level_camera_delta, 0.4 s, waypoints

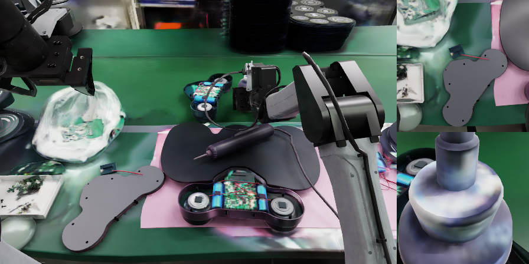R 142 488 759, -10 40 91, 99 0 10, 69. L -237 240 404, 2 89 46, 100 0 -3, 98. Camera 541, -2 64 76, 100 3 0

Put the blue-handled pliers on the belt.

R501487488500499500523 L500500500
